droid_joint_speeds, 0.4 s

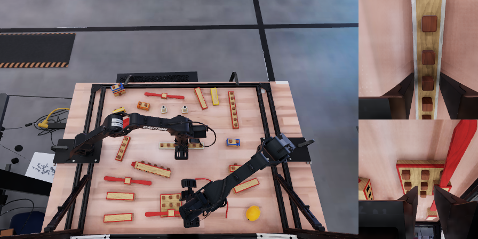R joints 33 127 99 -35 14 -153, -248 7 65, -2 49 -87, -100 -4 0, 19. L joints 3 137 112 -64 1 4, 23 3 18, 0 -1 -100, -100 2 0, 32. Camera -301 15 1024, 42 0 -91, -1 -100 0

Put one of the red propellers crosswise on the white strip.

[0.00, 0.00, 0.00, 0.00, 0.00, 0.00, 0.77, -0.01, -0.09, 0.01, -0.06, 0.01, 0.01, 0.38]
